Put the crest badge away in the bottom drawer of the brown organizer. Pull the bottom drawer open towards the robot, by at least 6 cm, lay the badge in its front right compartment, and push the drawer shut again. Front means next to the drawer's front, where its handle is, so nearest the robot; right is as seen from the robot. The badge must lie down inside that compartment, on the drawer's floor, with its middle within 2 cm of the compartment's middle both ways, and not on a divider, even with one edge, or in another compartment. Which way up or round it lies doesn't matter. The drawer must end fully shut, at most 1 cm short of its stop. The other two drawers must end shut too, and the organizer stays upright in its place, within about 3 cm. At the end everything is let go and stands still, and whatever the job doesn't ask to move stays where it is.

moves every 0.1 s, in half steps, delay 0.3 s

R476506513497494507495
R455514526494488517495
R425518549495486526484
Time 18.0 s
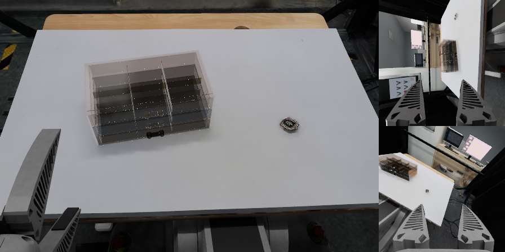C555 R591588309493564576586465537118e655552199 L463595300497535594501594465119e484560137

R402522561493484530488e510482555
R391522565494486528483e513466572
R389528559495488526489
R388524557496492523483
R385524553495496520489
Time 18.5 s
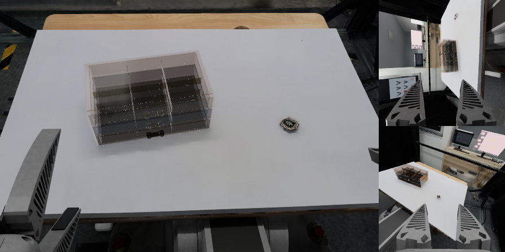C555 R573594317472566569586485549098e656551207 L463595300497535594501594465119e484560137

R382528547493500515483
R366514566495504515489e401684639
R316512570493506516483e342720672
R261514565489504515489e323676718
R218512554487498509493e356524790
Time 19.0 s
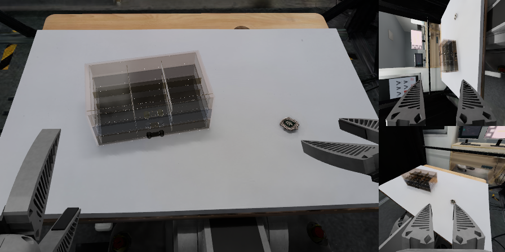C555 R555606323461567563586501552071e657545223 L463595300497535594501594465119e484560137

R249492535494494499500e394402799
R260504533490502489500e359264856
R278530533483512475500e288186876
R302558539480522458500e222162859
R344590552479532435500e168154817
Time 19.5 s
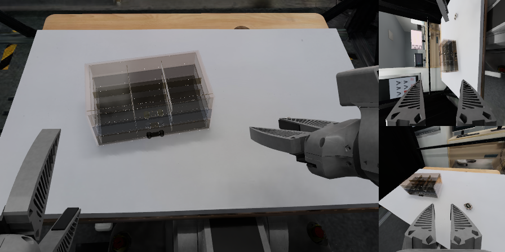C555 R531613331457568560589520542053e640566245 L463595300497535594501594465119e484560137

R395616575484540416500e131168753
R467610610499544405500e149192676
R513576640516546408500e185238598
R536524646527538431500e270306542
R527480620529524461500e356376507
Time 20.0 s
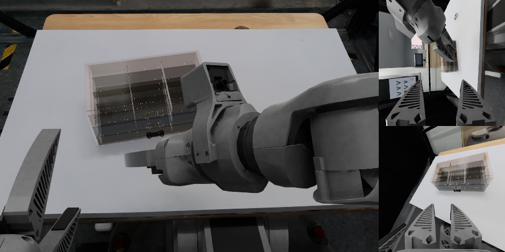C555 R484619317453580536587535535053e611550282 L463595300497535594501594465119e484560137

R492460560520506489500e444448497
R496488509
hold
R504498502
hold
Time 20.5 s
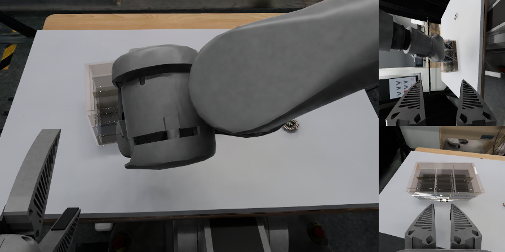C555 R486626335490586549598500520053e576521293 L463595300497535594501594465119e484560137

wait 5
R500512504
R500522509504500502500
R499540513508498502500
R499552513510498502500e478508494
R496552514509498504500e474504495
R488534521511498505500
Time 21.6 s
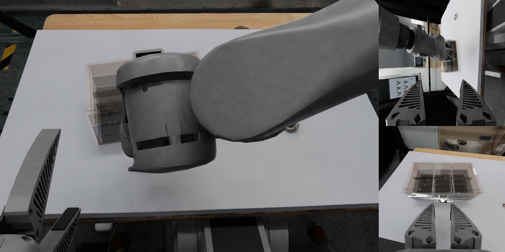C555 R488627336491586550598500519053e575521293 L463595300497535594501594465119e484560137

R489518519507498503500
R490512513504498502500
R492506507502498501471
R493504501502498501471
R494502499502498501489
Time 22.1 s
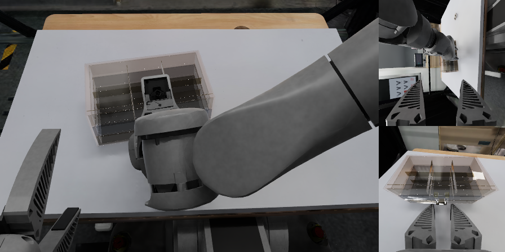C555 R488638341489581557598500520053e572524292 L463595300497535594501594465119e484560137

R494502499500498500491
R496502498500500500491
R496504498500500500491
R497502492
R498502486
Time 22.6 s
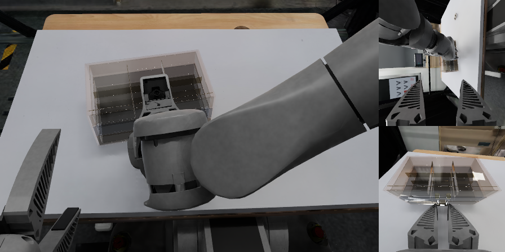C555 R488638342488581558598500520034e571525292 L463595300497535594501594465119e484560137

R503502470e494486499
R505502460e494482499
R506502448
R509502442
R508504440
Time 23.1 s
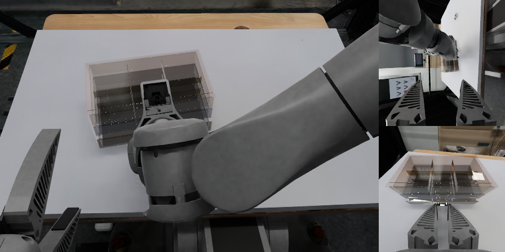C555 R488638339489580558598500519034e571524292 L463595300497535594501594465119e484560137

R510504441
R508502444
R507502451e484484497
R504502467e482482496
R502500477
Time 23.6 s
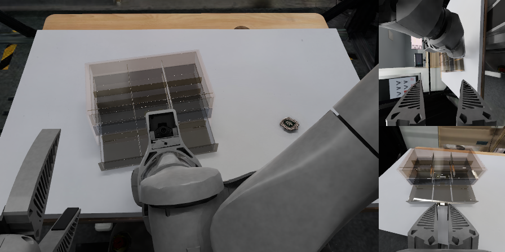C555 R491638327489581558598500519034e569523292 L463595300497535594501594465119e484560137

R500500487
R498502495
hold
hold
hold
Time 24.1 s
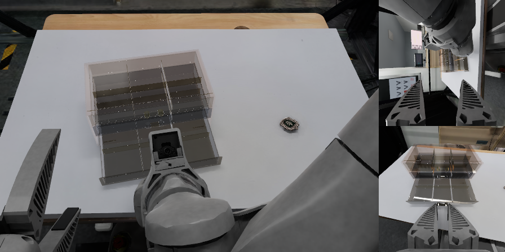C555 R492638320489581558598500520034e567520291 L463595300497535594501594465119e484560137

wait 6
R499500497500498500521
R500498496500498500521
R508484493495494498515
R514472493491490496500
R548458511485486493500
R581452526482480492500
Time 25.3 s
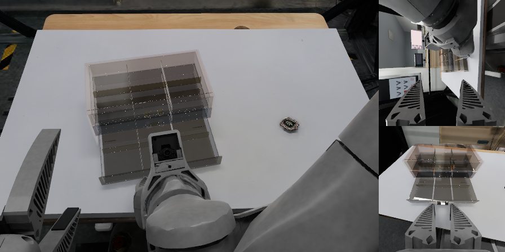C555 R492638319488581557598500521051e569519291 L463595300497535594501594465119e484560137

R603454545484482493500
R614462554486486492500
R609470559488486492500
R608474563487486494500e610474476
R609480565489486495500e601494476
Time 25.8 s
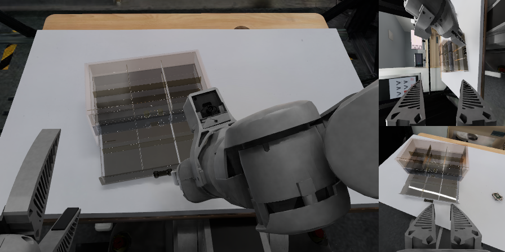C555 R508631322486590542593498536052e589504292 L463595300497535594501594465119e484560137

R613488565487488494500
R612492562488488492500
R611494566488486492500
R608500563488486492500e534528493
R606506562486484492500e523542502
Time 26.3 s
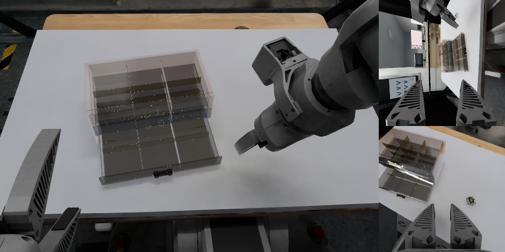C555 R533628333486595529588499547052e610497288 L463595300497535594501594465119e484560137

R578516536485488493500
R554516522490492493500
R523508513495496496500
R511504505
R504502502
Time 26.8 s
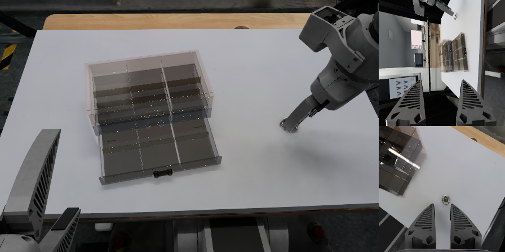C555 R557628347488598516581500559052e616501286 L463595300497535594501594465119e484560137

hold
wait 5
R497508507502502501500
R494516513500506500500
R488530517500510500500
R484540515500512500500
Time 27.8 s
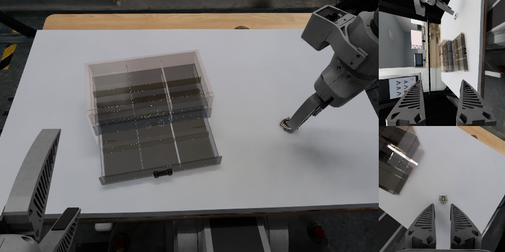C555 R560629348490599514580500560052e615502287 L463595300497535594501594465119e484560137

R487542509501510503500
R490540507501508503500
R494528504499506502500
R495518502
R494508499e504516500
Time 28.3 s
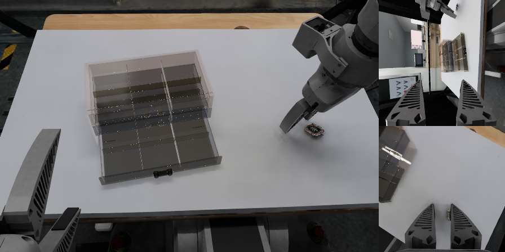C555 R558638351491599515584499554052e611508290 L463595300497535594501594465119e484560137

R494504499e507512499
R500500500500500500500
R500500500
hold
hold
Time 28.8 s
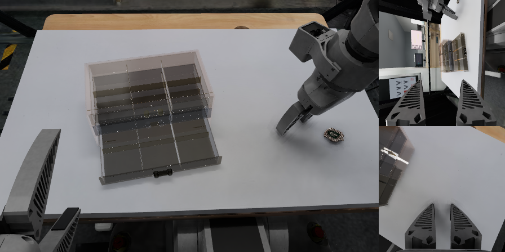C555 R558640352491598515585500553052e611511290 L463595300497535594501594465119e484560137

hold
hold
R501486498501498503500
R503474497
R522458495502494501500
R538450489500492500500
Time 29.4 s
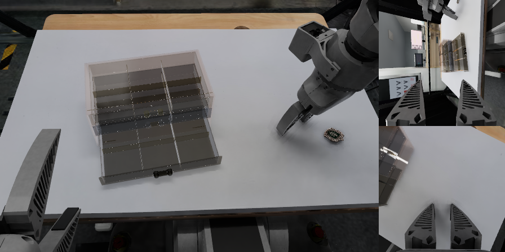C555 R558640351491599515585500553052e611511290 L463595300497535594501594465119e484560137

R554458483500492500500
R561468482502492501500
R563478478500494500500e562496465
R561482477500494500500e561504462
R557492476499494502500
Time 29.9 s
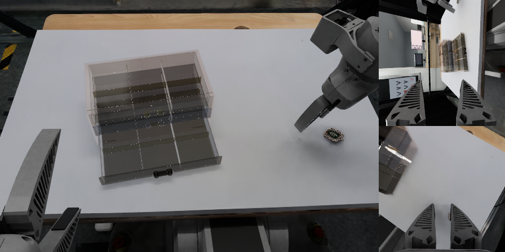C555 R566632348490598514582500558052e619505286 L463595300497535594501594465119e484560137

R552496478499494502500
R534494487501494503500
R521494492502494501500
R508496497
hold
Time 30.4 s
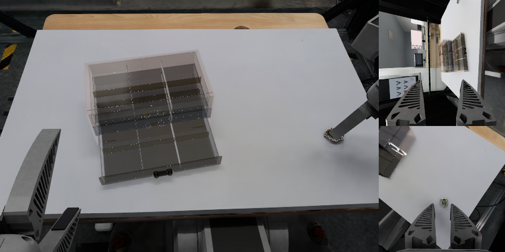C555 R580629343489598513578500563052e631505278 L463595300497535594501594465119e484560137

hold
hold
R498506505
R495514511
R492530514500502500500
R489542515
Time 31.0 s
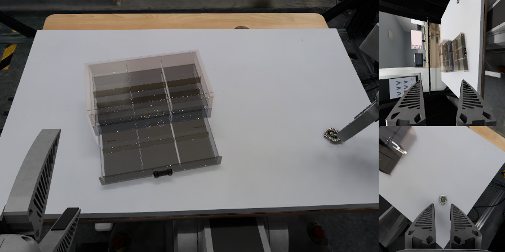C555 R581629342489598514576500564052e632505277 L463595300497535594501594465119e484560137

R490542508
R492540503
R494528504
R497518503
R497508503e502516501
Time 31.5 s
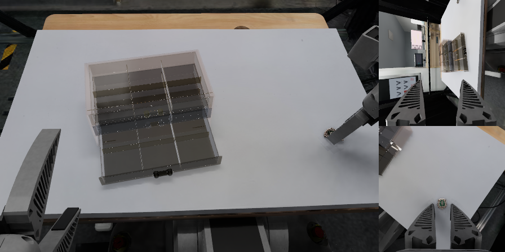C555 R580636345489598514577500564052e630509280 L463595300497535594501594465119e484560137

R498504504e503514499
R505506498
R505504498
hold
hold
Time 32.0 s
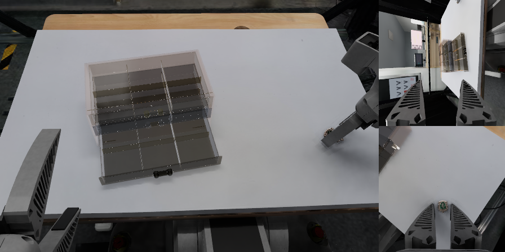C555 R579639345488598514577500564052e630512280 L463595300497535594501594465119e484560137

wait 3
R500502500500502500491
R500504500500502500491
R496502498499500502473
R496500498499500502479
R497500501499500502491
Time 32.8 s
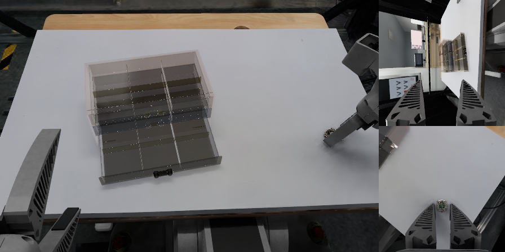C555 R580640345489598514577499564046e630512280 L463595300497535594501594465119e484560137

R497500501500500500492
R498500499500500500492
R496486498
R495474498
R485450495
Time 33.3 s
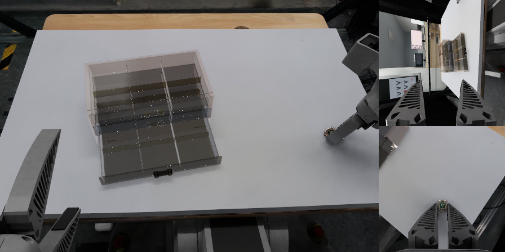C555 R580640345489598514577500563031e630512280 L463595300497535594501594465119e484560137

R474436495
R477442498
R486456498e502490496
R492476498e503500497
R498494495
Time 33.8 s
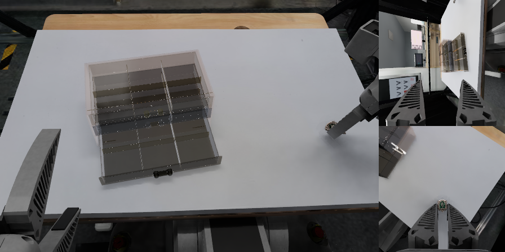C555 R577631344489598513577500563031e630508280 L463595300497535594501594465119e484560137

R501502494
R500502496
R500502496
R500500496
R500500496
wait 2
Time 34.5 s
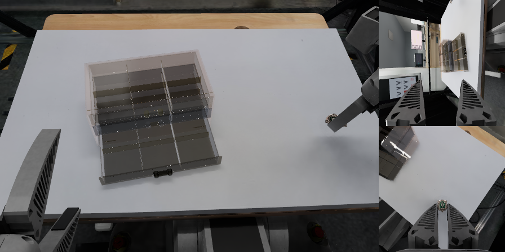C555 R576627344489598514577500564031e630507279 L463595300497535594501594465119e484560137

hold
R477494494500510500490
R454486490500518500490
R416482492500524500490
R389482493503528499490
R380490493503526499490e445516534
R380498489503522499490e442528535
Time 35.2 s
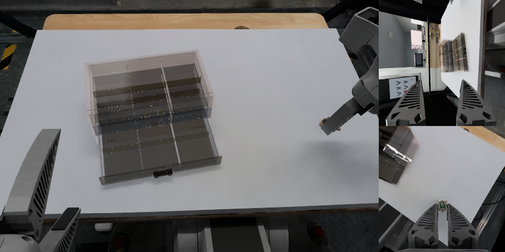C555 R569625341490599513583501556031e627507281 L463595300497535594501594465119e484560137

R383510482500522500490
R381512485500520500490
R378510488503518499490
R378512488503516499490
R381514487502514501490
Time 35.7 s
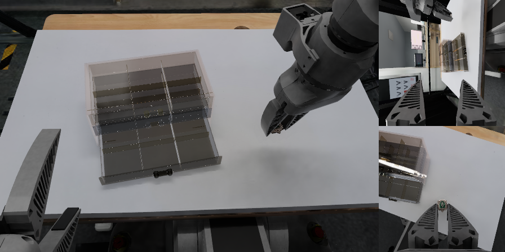C555 R540623338493599515593501536031e612509289 L463595300497535594501594465119e484560137

R387516488500514500490e408546513
R416514490501510498490e429542507
R445514490500506500490
R475508497
R490502502
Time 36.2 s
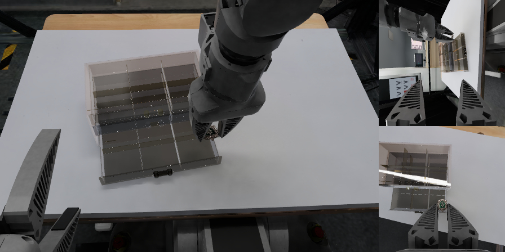C555 R513625335495598517597501524031e592514294 L463595300497535594501594465119e484560137

R498500504
R500498504
R500498504
hold
hold
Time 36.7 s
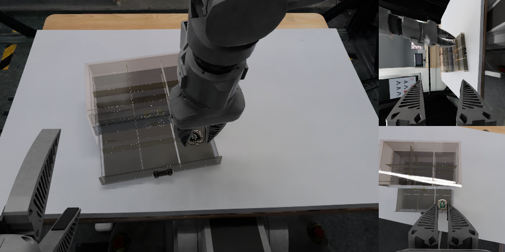C555 R506627333496598517598501522031e586518294 L463595300497535594501594465119e484560137

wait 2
R500508500
R500514500
R501524503
R504532506501500498490
R505538504
R503538503
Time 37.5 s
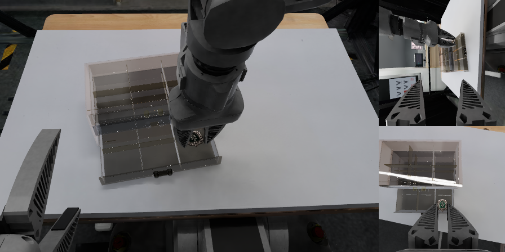C555 R506627333496599517598501521031e586518294 L463595300497535594501594465119e484560137

R503534503
R503530503
R503522503
R503516503
R503508503503500499514
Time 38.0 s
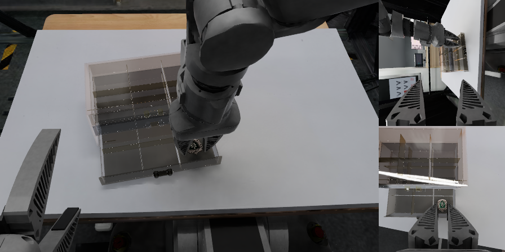C555 R506636334496599516598501520031e584523294 L463595300497535594501594465119e484560137

R503504503503500499507
R503504503
R503502503
R503502503
hold
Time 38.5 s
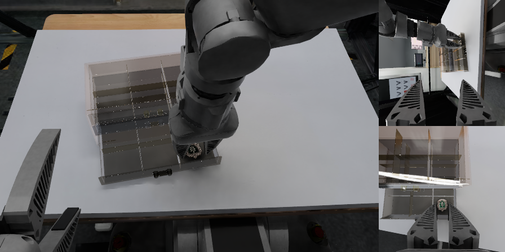C555 R506638334496598517598501520038e584525294 L463595300497535594501594465119e484560137

R502492501
R500482500
R500462500
R498444499
R501446483
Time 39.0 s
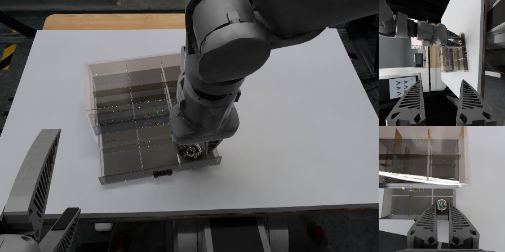C555 R507638334497598517598500520038e584524294 L463595300497535594501594465119e484560137

R504456467
R502472477
R500484496
R497492501
R498494499
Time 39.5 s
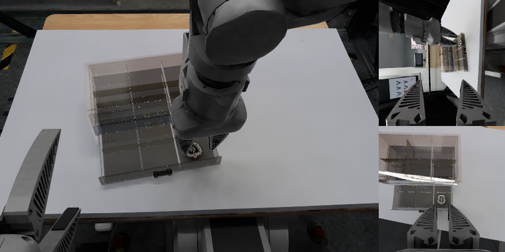C555 R507629330497598517598499521038e587518294 L463595300497535594501594465119e484560137

R498494499
R496494498
R496496498
hold
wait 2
R490498484504500500500
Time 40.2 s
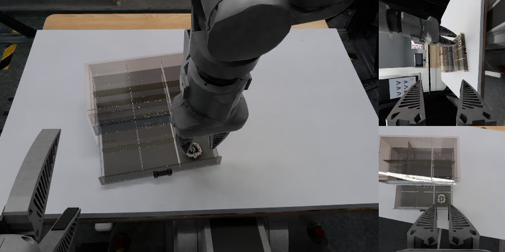C555 R507627330497598517598500520038e588517294 L463595300497535594501594465119e484560137

R479498468510500502500
R464504448520500505507
R459510441526500505507
R460526442529498504510
R461536451529498504507
R463544470531498505506
R466546489532498508500e418516487
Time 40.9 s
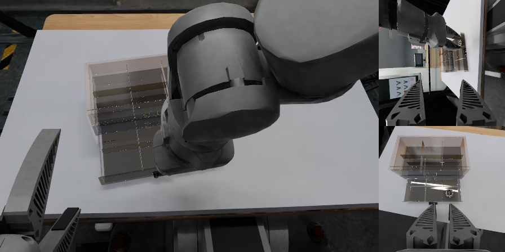C555 R500628320494595532598500519044e584516294 L463595300497535594501594465119e484560137

R474536508523498506500e430504485
R475514526520498505500
R484504543512500503500
R484504545
R487504553
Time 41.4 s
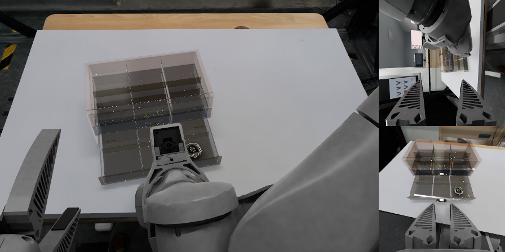C555 R493637316490585552598500520050e571519292 L463595300497535594501594465119e484560137

R489506557
R489506557
R490506555
R493506549
R493506543
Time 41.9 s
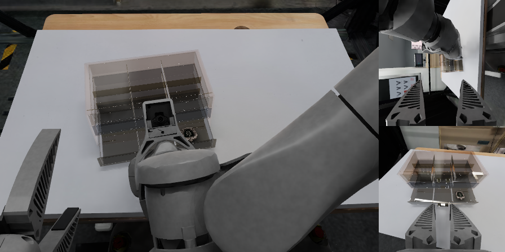C555 R489637331488581557598500520050e569520292 L463595300497535594501594465119e484560137

R496506529
R497506516
R498508504
R498506499
R499506497
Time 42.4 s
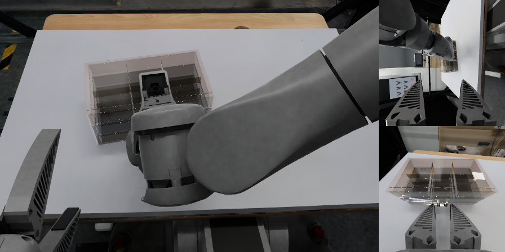C555 R487637342488581557598500519050e570522292 L463595300497535594501594465119e484560137

R499506497
R499506497
R499506497
R499504497
R501504498
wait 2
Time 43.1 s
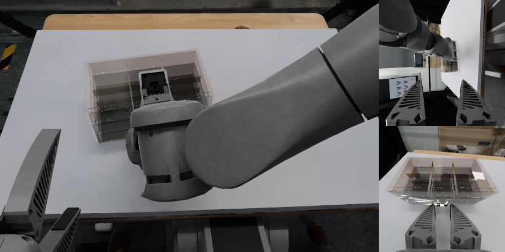C555 R487637342488581557598500519050e570522292 L463595300497535594501594465119e484560137

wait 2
R503492484501500498527
R507484470501500498527
R508460458500500500540
R509442451501502503540
R510444465502502501533
R507452479502500501515
